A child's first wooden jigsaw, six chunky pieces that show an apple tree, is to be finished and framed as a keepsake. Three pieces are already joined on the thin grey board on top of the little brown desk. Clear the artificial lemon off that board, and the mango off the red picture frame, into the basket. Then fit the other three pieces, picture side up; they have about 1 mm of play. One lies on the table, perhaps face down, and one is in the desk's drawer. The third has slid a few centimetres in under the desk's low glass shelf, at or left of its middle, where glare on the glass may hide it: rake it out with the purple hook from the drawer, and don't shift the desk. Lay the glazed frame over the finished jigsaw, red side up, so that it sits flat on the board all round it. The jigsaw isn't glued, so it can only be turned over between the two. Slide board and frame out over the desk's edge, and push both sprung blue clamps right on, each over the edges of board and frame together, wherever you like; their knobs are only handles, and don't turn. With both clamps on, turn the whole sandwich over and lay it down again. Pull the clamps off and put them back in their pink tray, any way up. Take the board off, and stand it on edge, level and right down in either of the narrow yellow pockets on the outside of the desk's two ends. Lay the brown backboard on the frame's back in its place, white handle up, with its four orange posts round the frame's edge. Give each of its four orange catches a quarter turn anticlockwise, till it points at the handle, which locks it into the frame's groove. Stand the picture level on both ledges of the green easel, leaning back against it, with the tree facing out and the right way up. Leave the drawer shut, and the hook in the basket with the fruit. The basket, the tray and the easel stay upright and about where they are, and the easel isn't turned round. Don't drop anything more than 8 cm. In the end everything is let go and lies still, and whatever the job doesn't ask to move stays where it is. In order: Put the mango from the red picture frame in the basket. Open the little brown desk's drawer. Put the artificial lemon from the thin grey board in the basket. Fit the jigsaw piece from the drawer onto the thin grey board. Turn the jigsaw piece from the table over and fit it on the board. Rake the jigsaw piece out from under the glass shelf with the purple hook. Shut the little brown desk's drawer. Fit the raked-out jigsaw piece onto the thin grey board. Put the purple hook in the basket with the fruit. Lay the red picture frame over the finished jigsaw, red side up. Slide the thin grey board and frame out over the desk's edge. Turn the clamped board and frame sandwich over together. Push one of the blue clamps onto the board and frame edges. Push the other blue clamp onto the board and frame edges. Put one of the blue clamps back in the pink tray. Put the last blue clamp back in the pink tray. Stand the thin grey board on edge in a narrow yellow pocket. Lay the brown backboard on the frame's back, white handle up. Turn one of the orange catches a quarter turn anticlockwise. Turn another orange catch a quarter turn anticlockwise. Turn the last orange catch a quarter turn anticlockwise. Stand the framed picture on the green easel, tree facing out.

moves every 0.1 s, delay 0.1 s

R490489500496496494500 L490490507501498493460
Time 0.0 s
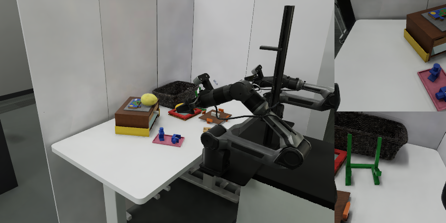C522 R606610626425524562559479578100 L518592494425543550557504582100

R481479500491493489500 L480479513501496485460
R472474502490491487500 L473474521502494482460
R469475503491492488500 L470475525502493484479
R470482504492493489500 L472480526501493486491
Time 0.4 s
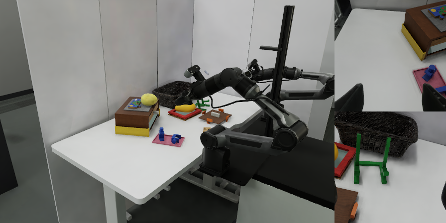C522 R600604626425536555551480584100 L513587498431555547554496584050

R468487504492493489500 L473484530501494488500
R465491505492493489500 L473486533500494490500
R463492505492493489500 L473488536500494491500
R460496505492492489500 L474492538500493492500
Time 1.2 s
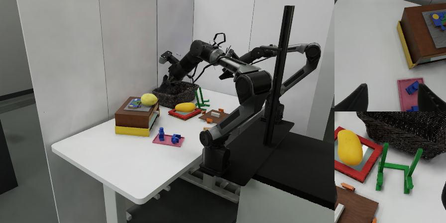C522 R577599629429562533531485594100 L497583521441572536541488590045

R457511501493492491500 L484507540498494495500
R458515500493492491500 L486509540498494496500
R458517498493492492500 L487511541498494497500
R459519497493492492500 L489512541498494498500
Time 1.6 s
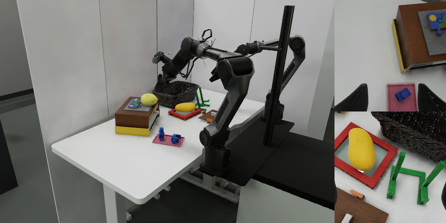C522 R563604630434572522521490597100 L493587535444578530535490593045

R460521496494492492500 L491514540498495499500
R462523495494493492500 L493516540498495499500
R463524494494493493500 L494518539498495499500
R464527493494493493500 L496519539498495499500
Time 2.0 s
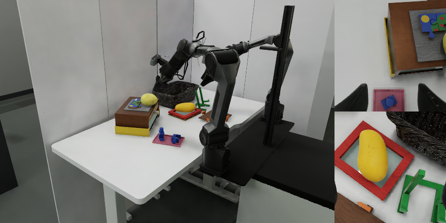C522 R550611629440579512513495599100 L490593548445580524530492595045

R465528492494493493500 L497520538499495500500
R467529491494493493500 L499521537499496500500
R469531489494493493500 L500523536499496501500
R470532488494493494500 L502524536499496501500
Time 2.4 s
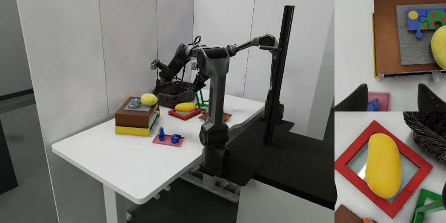C522 R539620626446584502505501600100 L490601560446582519526495597045

R471533488494493494500 L503524536499496501500
R481522492496495496500 L504525535499497501500
R490511495498498498500 L505527534499497502500
R496502498 L506526530499497502500
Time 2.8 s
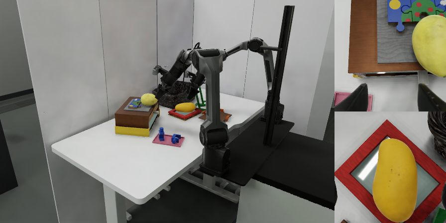C522 R532630623451587495499505600100 L492611571445582514522498597045

R497500499 L504517522500497502500
R498500500 L504513518501498502500
L503511515501498502500
L503511515
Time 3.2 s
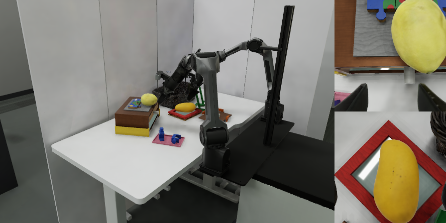C522 R531630623451587495499505600100 L494619578444582512520500598045

L503510513
L503508511
L502505510501499502500
L502504510
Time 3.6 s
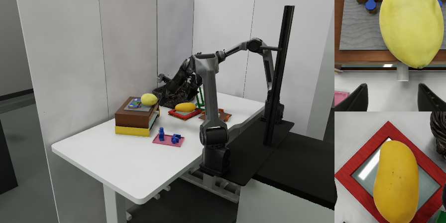C522 R531630623451587495499506600100 L495623581443582510519501598045

L501503510
L501503509
L501503508
L501501506
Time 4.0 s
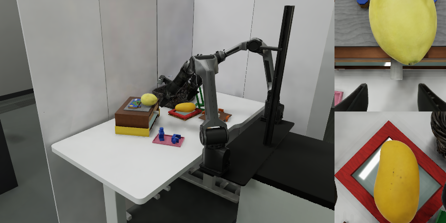C522 R531630623451587494499506600100 L496625582443582510518501598045

L500499505
L500497505
L499497505
L499497504
L499497504
L500497503
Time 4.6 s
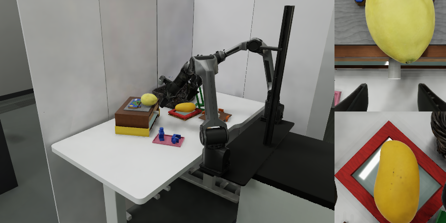C522 R531630623451587494499506600100 L496626583443581510518501598045

L500498503
hold
hold
hold
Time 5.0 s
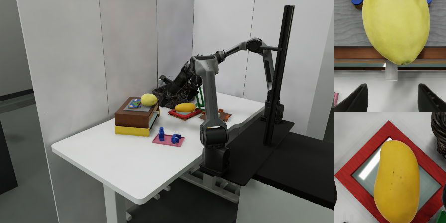C522 R531630623451587494499506600100 L496625584442581511518500598045

hold
R501507502501499496500 L494514500499500498495
R503515504502498491500 L489528501499500496495
R504520506503497488500 L484538501499500494500
R505516505503498491500 L487531498499499495500
R502519504504498492500 L489525496499499496500
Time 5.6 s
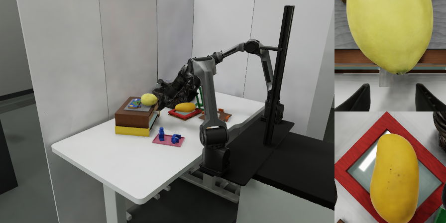C522 R531634624458591494498506600100 L493632586444582511519499598041

R499521503503498493500 L491520497
R498523502503498493500 L491519498
R500518502503498495500 L493516497
R498514502502499497500 L495510496
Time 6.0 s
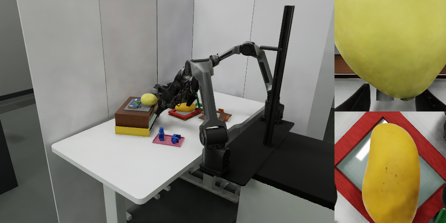C522 R531641625465594495497504600100 L490638586446583511519499598041

R496511502 L497505495
R495510502502499500500 L498503495
R495509501 L498503495
R494507502502499502500 L498503495
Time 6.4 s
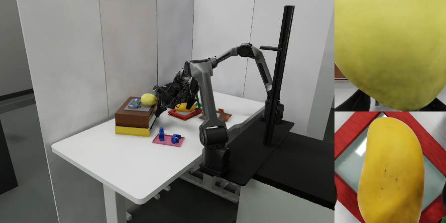C522 R531645625468595495497504600100 L490639586446584511518499598041

R493507502502499502500 L498502496
R493507502502499502500 L499502497
R495505502502499502500
R495502502502499502500
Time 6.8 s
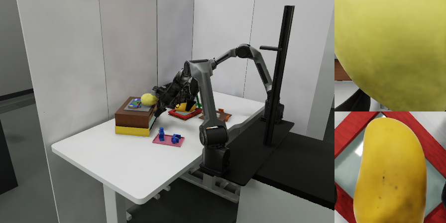C522 R530648625468595496497504600100 L489640585446584510518499598041

R496499501502499502500
R497499501
R497499501
R497499501
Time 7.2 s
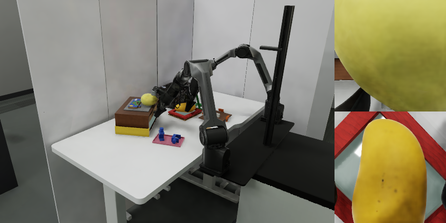C522 R530648625468594496497503600100 L489640585446584510518500598041

R498499501
hold
hold
hold
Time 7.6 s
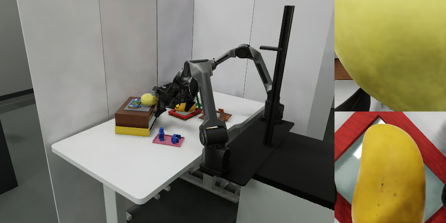C522 R529648625466594496497503600100 L489640585446584510518500598041

hold
hold
R501500500500499500460 L500500500500500500468
R501500500500500500460 L500499500500500500468
R501500500500500500466 L500499500500500500481
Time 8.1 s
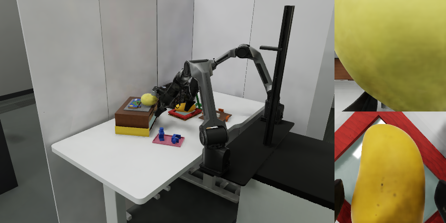C522 R529648625466594497496502600086 L489640585447584510518500598028

R501500500500500500485 L500499501500500500494
R501500500500500500491 L500499501500500500494
R501500500500500500492 L500499501500500500494
R501500500500500500492
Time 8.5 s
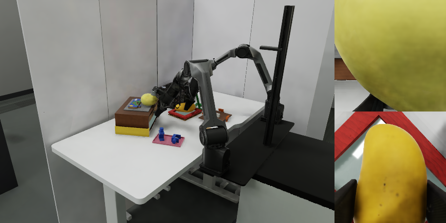C522 R529648625466594497496502600060 L489640585447584510518500598016

R501500500500500499492
L515499498
L529499495
L529499495
L536499495
L540499494
R502485500 L543499493
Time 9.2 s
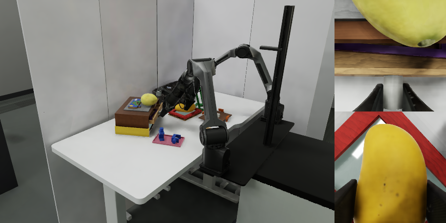C522 R529648625466594497496502600060 L497640583447584510518500598016

R504470500 L542499494
R504463500 L536499495
R499455501 L533499495
R496452502500502503490 L533499495
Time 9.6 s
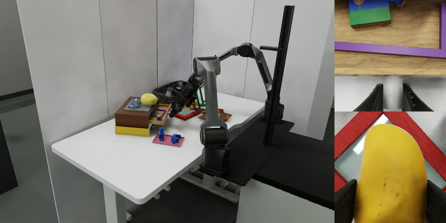C522 R531641625469595496495502600060 L509640581447584509518501598016

R496450502500502503490 L534500495
R494456514500504504490 L524499496
R491463526501506504490 L514499498
R490471532501508504490 L507499500
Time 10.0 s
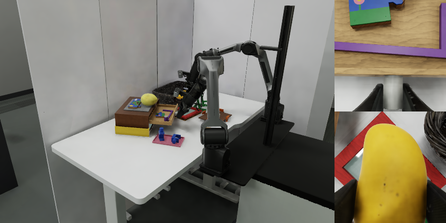C522 R529627626466594497496502600059 L517640579447584509518501598016

R491481541501510503490 L505499500
R492492545500511502490 L505499500
R492498547500511502490 L505499500
R495500533500508502490 L503499500
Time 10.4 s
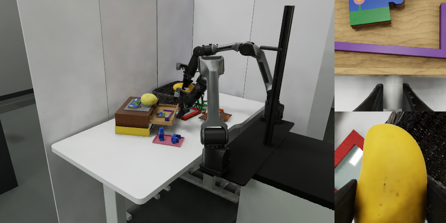C522 R526621637463593501504500600059 L517640579447584509518501598016

R496499533500507502490
R496499537500508502490
R496498545500510503490
R498499534500508503490
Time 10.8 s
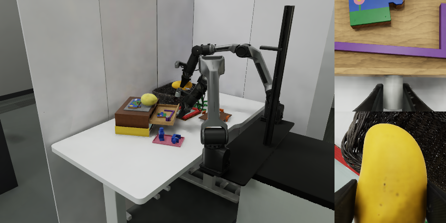C522 R525621650462592505514500599059 L518640579446584509518500598016

R500499534500508503490
R501499537500508503490
R501499544501510503490
R502500534500508502490
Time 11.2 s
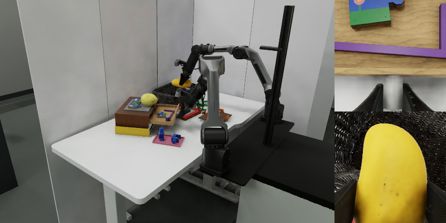C522 R525621661461592509522499598059 L518640579446584510518500598016

R504500534500508502490
R506500537501508502490
R507500544501510503490
R506499534501507503490
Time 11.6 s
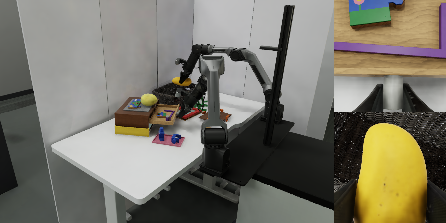C522 R526622672461591513530499595059 L518640579446584510518500598016

R504514524500505501490
R501528517499503500490
R499532514
R495535512
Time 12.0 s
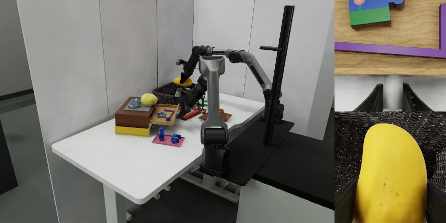C522 R528627680462591515535500593059 L518640579446584510518500598016

R492534509
R489530507
R491521505
R491516503
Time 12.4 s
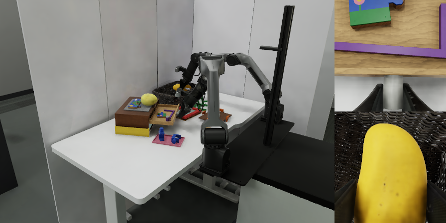C522 R527638682463592515537499593059 L518640579446584510518500598016

R492514503
R492513503
R492513503
R493511503
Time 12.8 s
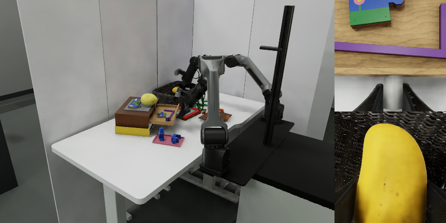C522 R526642683463592515537499593059 L518640579446584510518500598016

R493509503
R492507503
R492506503501500503490
R492504504501500503490
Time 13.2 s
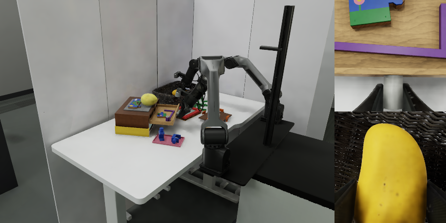C522 R526647683464592515537499593059 L518640579446584510518500598016

R492501504501500504490
R493498503501500504490
R493496503501500504490
R494497502501500503490
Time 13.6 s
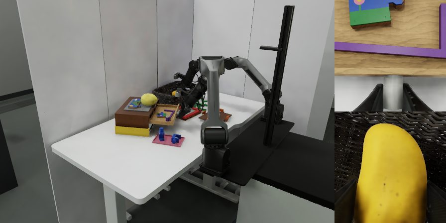C522 R526648683464592515537499593059 L518640579446584510518500598016

R494497502501500503490
R494497502501500503490
R495497502
R496498501
R498499501
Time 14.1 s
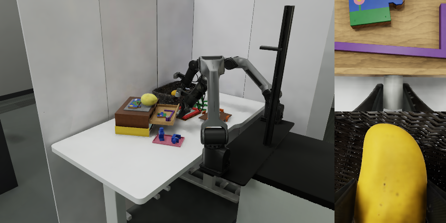C522 R525648683462591516537499593059 L518640579446584510518500598016

hold
hold
hold
R500500500500500500516 L501500500500500499535
R500500500500500500516 L500500500500500499535
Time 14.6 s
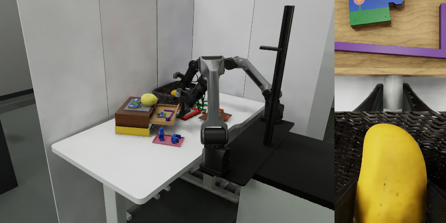C522 R524647684461591516537499593061 L518640579446584510518500598021

R500500500500500500511 L501501500499501499523
L501503499
L501503499
L501503498
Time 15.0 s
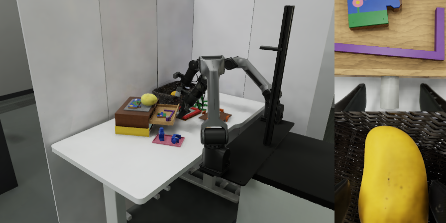C522 R524647684461591516537499593074 L518639580446584511518498598049

L501504498
L505489497498501500500
L510475496499502500500
L511467495
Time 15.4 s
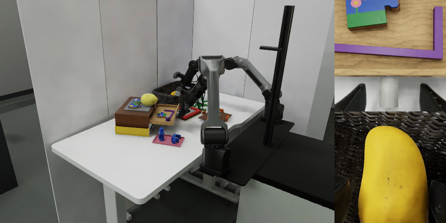C522 R524647684461591516537499593074 L519639580447584511519499598049

R507482498499501499500 L519456491501510500500
R513464497 L524451487501517501500
R511449488 L527450483502522501500
R505440480501501500500 L528453480502524502500
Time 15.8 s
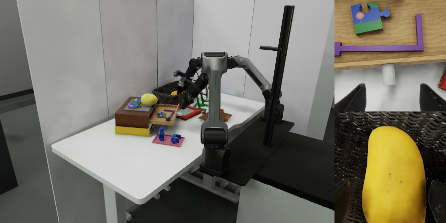C522 R525642683461591515536500593074 L524624578449584520530496595049

R494457473503501500500 L524463478501521502500
R484475466504501501500 L520470479501519502500
R478488463504501501500 L517474480501517502500
R485496474 L512484486500512502500
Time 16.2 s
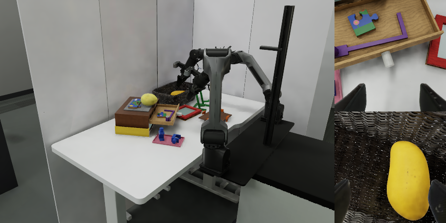C522 R522628675459590518537498593074 L531611573453582534551494586049

R485494476503501501500 L512485487500512502500
R484491473504501502500 L512484484501513502500
R481489470505501503500 L514480480501515502500
R485490476504501503500 L511486485501511502500
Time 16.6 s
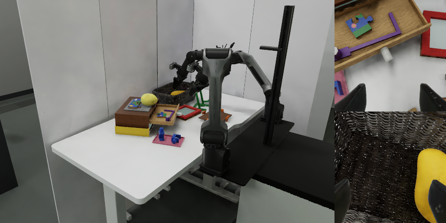C522 R515628666458589520537496593074 L535604568457580541563494578049

R485490474503500503500 L510487484501511502500
R485490471503500504500 L510488482501512502500
R484489467504500505500 L511484479502515503500
R488490475504500504500 L509489484501511503500
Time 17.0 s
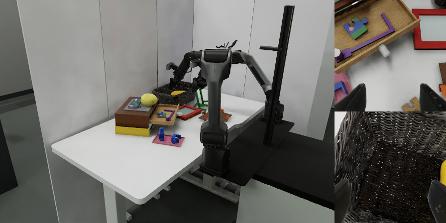C522 R509626656455586523536495593074 L537599564461578548572493569049

R487490473503499504500 L508490483501511503500
R487489470503499505500 L508491481501513503500
R486488466503499505500 L508488477502515504500
R490489475503500504500 L507492483502511503500
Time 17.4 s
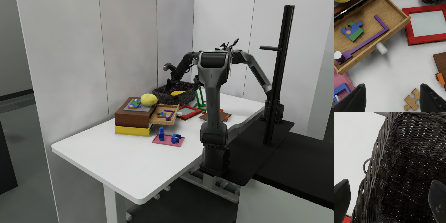C522 R505624647451584524535494594074 L540595559465576554580494560049

R490489472502499505500 L507493484502511503500
R490488469502499505500 L507493482502512503500
R489487464502498506500 L507491479503515504500
R492489473502498505500 L505494484502511503500
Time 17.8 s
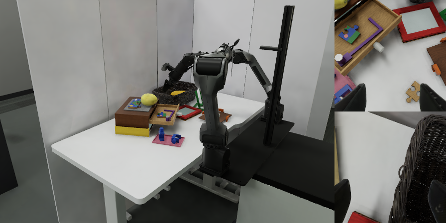C522 R501622637447581524534494594074 L541591553470574561587495549049

R492489471502498505500 L505496484502512503500
R492488468501498506500 L506497482503513504500
R492487463501497507500 L507495479504515504500
R494489472501498505500 L506496486503511503500
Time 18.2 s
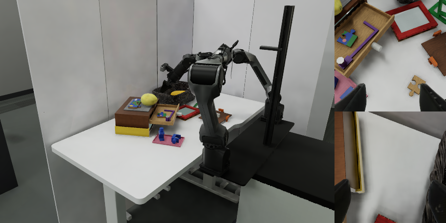C522 R497620625441578523531495595074 L542588547477570567593497536049

R495488470501497505500 L505497486503511504500
R496488467501497506500 L505499484504513504500
R495486462500497507500 L505499480504515505500
R496488471500497506500 L503499486503511504500
